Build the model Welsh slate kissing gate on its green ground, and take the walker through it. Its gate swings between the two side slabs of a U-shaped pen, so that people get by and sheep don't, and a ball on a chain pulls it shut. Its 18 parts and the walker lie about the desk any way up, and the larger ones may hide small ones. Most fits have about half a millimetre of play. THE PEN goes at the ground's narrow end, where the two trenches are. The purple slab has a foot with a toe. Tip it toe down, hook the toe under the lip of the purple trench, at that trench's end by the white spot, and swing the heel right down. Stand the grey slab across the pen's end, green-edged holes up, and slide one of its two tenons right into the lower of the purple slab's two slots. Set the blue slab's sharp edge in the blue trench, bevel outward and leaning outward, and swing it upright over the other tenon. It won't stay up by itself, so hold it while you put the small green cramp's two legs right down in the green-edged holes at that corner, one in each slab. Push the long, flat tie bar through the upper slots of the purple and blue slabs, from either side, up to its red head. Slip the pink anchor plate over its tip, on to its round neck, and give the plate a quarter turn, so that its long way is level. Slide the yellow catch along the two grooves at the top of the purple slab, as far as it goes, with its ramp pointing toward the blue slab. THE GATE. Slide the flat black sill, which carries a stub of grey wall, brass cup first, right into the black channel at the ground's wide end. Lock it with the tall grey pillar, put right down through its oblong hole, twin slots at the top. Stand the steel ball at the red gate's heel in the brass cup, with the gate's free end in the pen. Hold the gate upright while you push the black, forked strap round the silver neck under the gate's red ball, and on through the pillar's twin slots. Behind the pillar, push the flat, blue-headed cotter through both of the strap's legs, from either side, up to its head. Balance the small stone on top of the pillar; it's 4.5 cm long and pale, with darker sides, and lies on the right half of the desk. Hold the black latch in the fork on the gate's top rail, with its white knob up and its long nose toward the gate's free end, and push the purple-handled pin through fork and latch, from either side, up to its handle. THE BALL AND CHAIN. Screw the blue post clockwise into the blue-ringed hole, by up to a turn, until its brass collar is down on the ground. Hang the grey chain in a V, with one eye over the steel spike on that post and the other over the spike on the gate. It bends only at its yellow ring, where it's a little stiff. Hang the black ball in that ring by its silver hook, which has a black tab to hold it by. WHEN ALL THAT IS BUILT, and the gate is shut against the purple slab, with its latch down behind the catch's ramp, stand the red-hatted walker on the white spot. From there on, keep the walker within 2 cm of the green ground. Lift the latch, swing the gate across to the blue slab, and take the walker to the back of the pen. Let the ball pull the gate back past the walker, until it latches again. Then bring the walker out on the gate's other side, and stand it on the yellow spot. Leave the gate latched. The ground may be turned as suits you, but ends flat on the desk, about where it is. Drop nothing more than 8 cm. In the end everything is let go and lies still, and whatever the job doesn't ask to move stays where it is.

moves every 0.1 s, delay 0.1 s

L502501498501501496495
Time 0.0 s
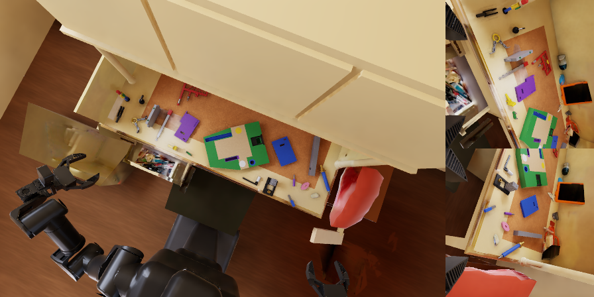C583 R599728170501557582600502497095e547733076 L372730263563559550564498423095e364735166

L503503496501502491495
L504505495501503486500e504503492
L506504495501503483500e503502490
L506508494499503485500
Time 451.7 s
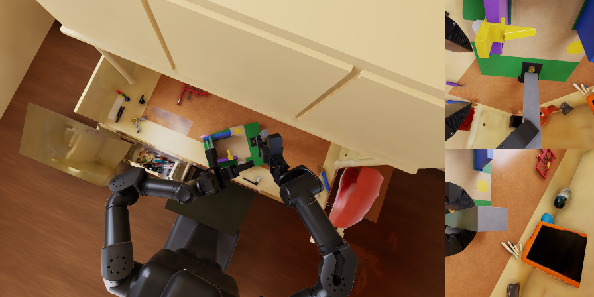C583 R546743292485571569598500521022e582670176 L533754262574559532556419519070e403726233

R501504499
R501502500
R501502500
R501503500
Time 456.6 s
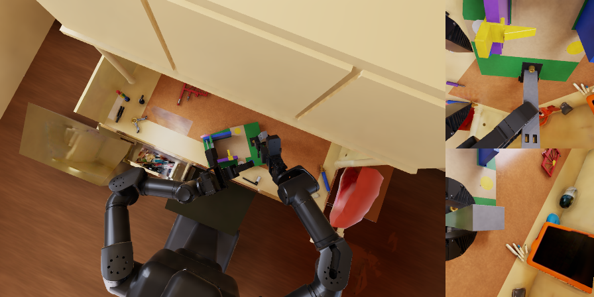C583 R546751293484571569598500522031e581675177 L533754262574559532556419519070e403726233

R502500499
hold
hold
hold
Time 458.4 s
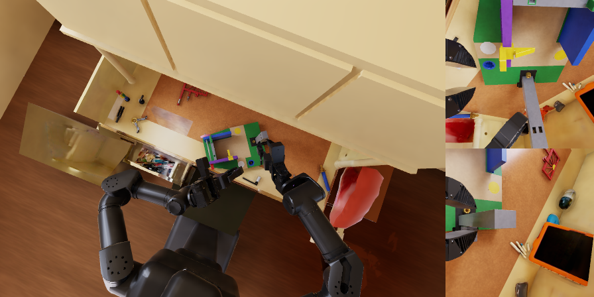C583 R548745285484571569598500522031e586671170 L521750256568561541564423508027e396724232

R500495496 L486499497504500503500
R501494497 L486500497503499503500
R501494497 L486499497503499502500
R501494497 L486499496503500502500
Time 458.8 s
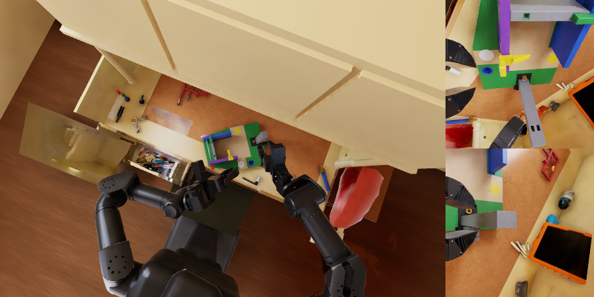C583 R548744284484571569598500522031e587670169 L516749255566561545566425504027e393724231

R501495496 L484500497503500503500
R501495496 L485499497504500503500
R500495497 L486499496503500503500
R500496499 L486500497503500503500
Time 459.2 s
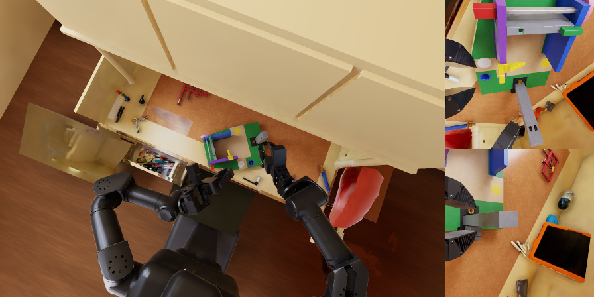C583 R549742282484571569598500522031e588670167 L510748254563561548569428501027e389722230

R500497500 L486500500503500502500
L485501500503500502500
L485500501503500503500
L485500500503500503500
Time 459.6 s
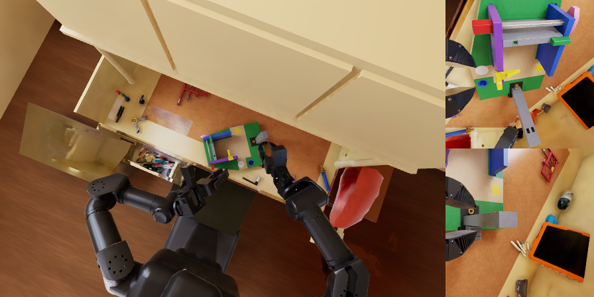C583 R549742282484571569598500522031e588669167 L504748254561561551571430498027e384720229

L485499501503500502500e487498492
L485500500503500502500e487498492
L486500501503500502500
L486500502503500503500
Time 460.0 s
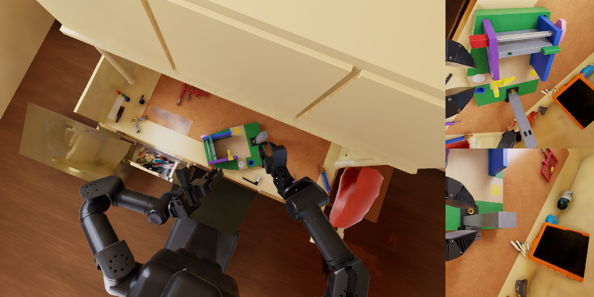C583 R549741282484571569598500522031e588669167 L498748254559560554574433494027e379718226

L486501503503500503500
L486501504503500502500
L486501505503500502500
L485501504503499503500
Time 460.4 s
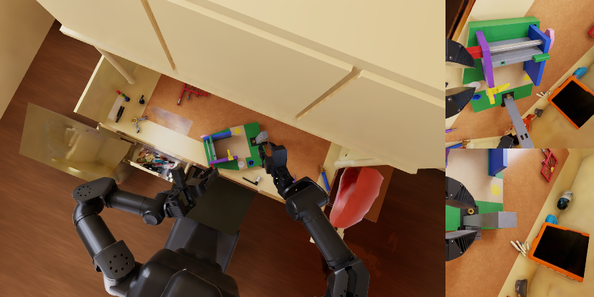C583 R549741282484571569598500522031e588669167 L492748256557560557576435492027e374715224

L486501504503499502500
L486502504502500502500
L486501504502500503500
L487500505503500502500
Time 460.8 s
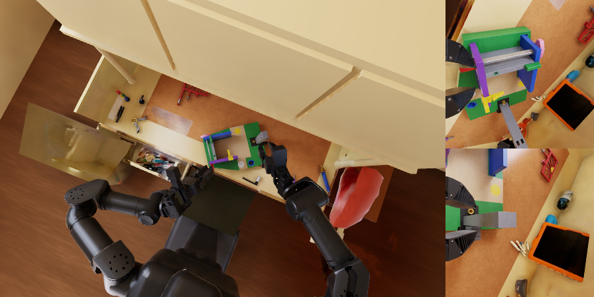C583 R549741282484571569598500522031e588669167 L486749258555559559578438490027e369711222

L488500507503500502500
L487502507503500503500
L487501508503500502500
L487501508503500502500
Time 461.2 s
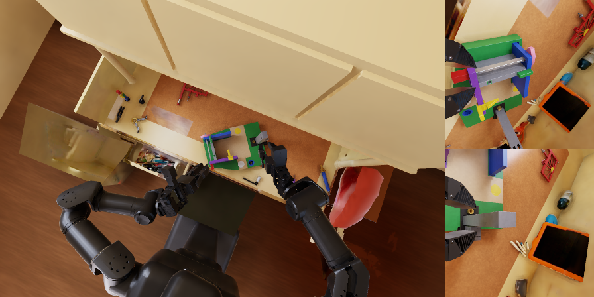C583 R549741282484571569598500522031e588669167 L482748261553558562580441487027e366708220

L487502508503500502500e491495491
L487502508503499502500e491495491
L487503508502499502500
L489502508502500502500
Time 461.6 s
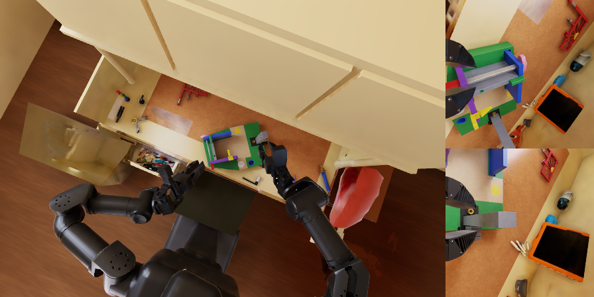C583 R549741282484571569598500522031e588669167 L477749264551557564581444485027e362705217

L488503510502500503500
L488502511503499502500
L488500512503499502500
L489502510502500502500
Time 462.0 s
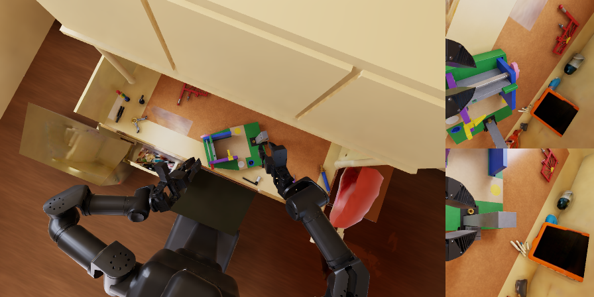C583 R549741282484571569598500522031e588669167 L472750268549556566583447483027e360702215

L489502511503500502500
L488501512503499502500
L489501510503499502500
L490502511503500502500
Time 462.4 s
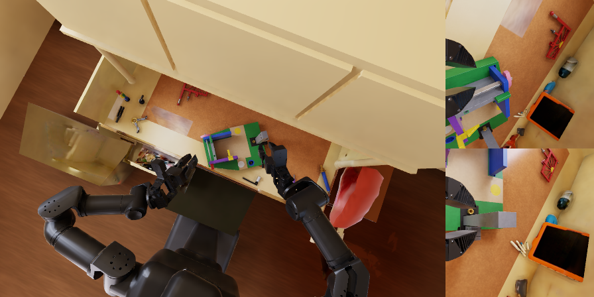C583 R549741282484571569598500522031e588669167 L468750272548555569584450481027e358699214

L490503511502500502500
L489503512502499502500
L491502512503500502500
L491502513503500502500
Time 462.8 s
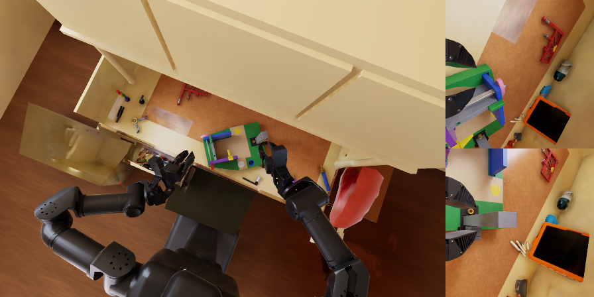C583 R549741282484571569598500522031e588669167 L464752276546554570586453480027e357697213

L490502513503499502500
L490501513503499502500
L491501512502500502500
L492502513503500502500
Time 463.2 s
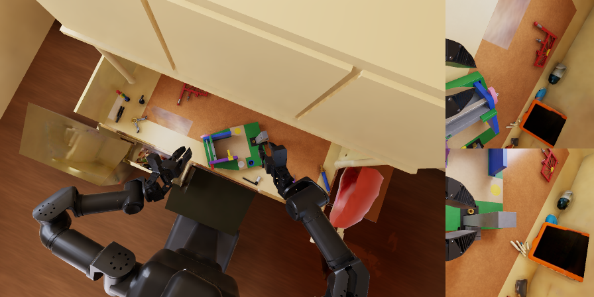C583 R549741282484571569598500522031e588669167 L461753281545552572587456478027e356696212

L492501514503500502500
L492502513502500502500
L492501514503499502500
L492501514503499501500
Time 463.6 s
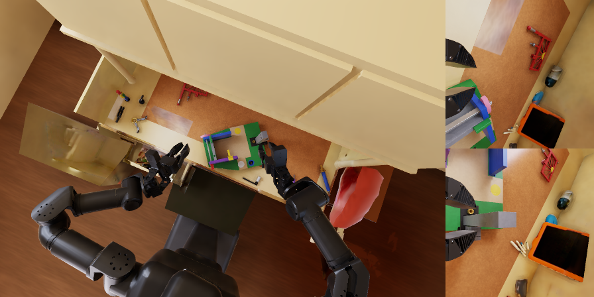C583 R549741282484571569598500522031e588669167 L458754286543551574588459477027e356696212

L493502513503500501500
L492503514503500502500
L493503513
L494503513502499502500
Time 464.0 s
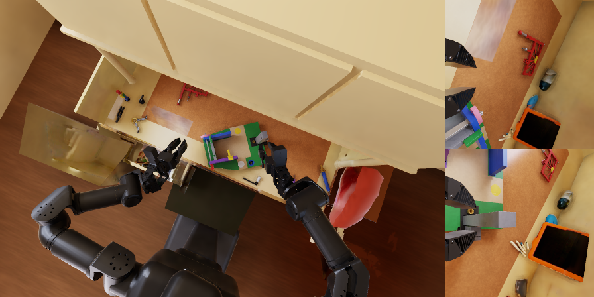C583 R549741282484571569598500522031e588669167 L455755291542549576589462476027e356696212

L495502514503499502500
L495502514503500502500
L494502514
L494502514503500501500
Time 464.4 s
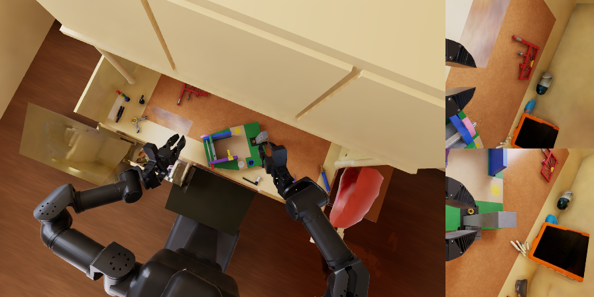C583 R549741282484571569598500522031e588669167 L452757296540548578590465475027e357697213

L495501514503500502500
L495503514502499502500
L495501514502499501500
L496501514503500501500
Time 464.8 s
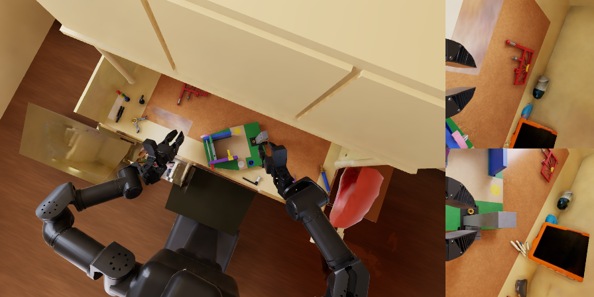C583 R549741282484571569598500522031e588669167 L450758301539546580591468474027e358698214

L496502514503500502500
L496503514503500502500
L496502515503500502500
L496503515
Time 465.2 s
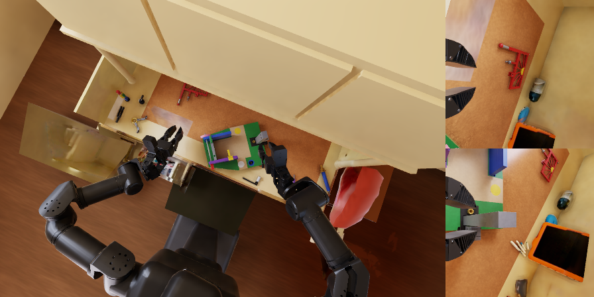C583 R549741282484571569598500522031e588669167 L448759307538544581592471473027e359700215

L497502515503500501500e503510500
L496501515503500502500e503510500
L495505512502499502500
L496504513
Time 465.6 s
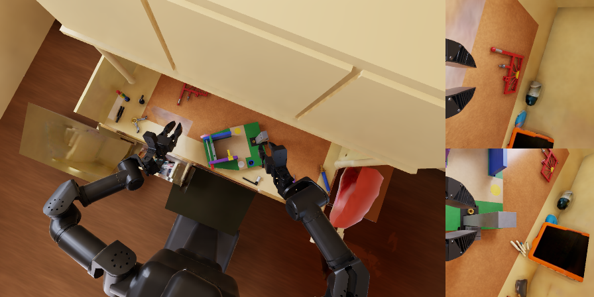C583 R549741282484571569598500522031e588669167 L447761313537542583593475472027e360703216

L497504514502500501500
L497503515503500502500
L498503515503499502500
L498503515503500502500
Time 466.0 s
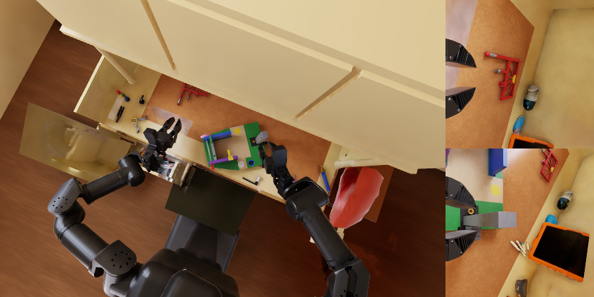C583 R549741282484571569598500522031e588669167 L446763318535540584593478472027e362706217

L497503515503500502500
L496503515503499502500
L498503513
L499503513502500501500
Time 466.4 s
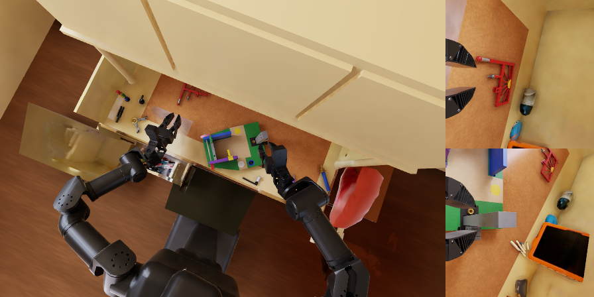C583 R549741282484571569598500522031e588669167 L445764324534538586594481471027e365709219

L499503514503500502500
L499504514503500502500
L499504515503500502500
L499504515503500502500
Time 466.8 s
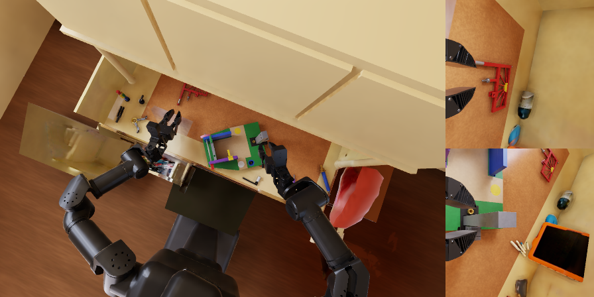C583 R549741282484571569598500522031e588669167 L445766329533536587594485471027e368711220

L499504515503500502500
L498504514503499502500
L499503514503499502500
L500503514503500502500
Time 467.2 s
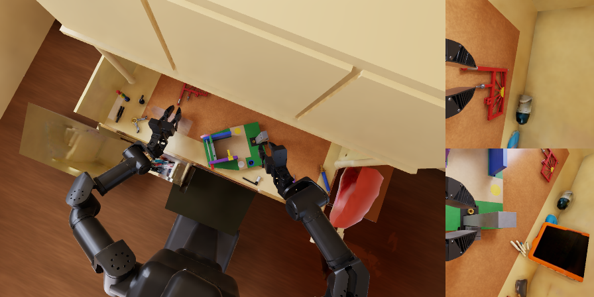C583 R549741282484571569598500522031e588669167 L444768335532533589595489470027e372714222

L500503514503500502500
L500504513503499502500
L501503511503500502500
L501503510
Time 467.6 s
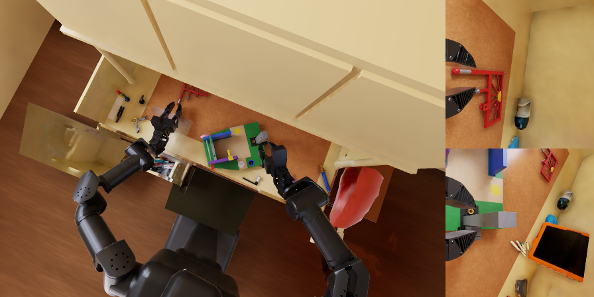C583 R549741282484571569598500522031e588669167 L444770340530530590595493470027e376717224

L499502510502499501500e508509500
L500501509503499501500e508509500
L499503507
L499503507501500501500
